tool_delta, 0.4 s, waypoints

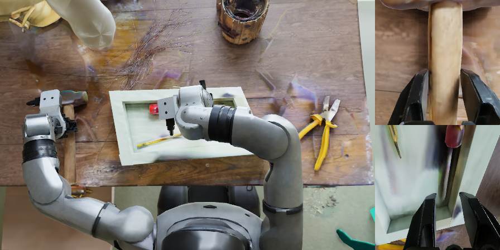R -8 740 137, 11 99 12, -13 -11 99, 24. L -383 828 100, -3 99 14, 99 1 11, 30. Camera 858, -6 99 12, 100 6 0

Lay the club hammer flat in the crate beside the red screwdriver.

R476490502501504488555 L481500501493498540470
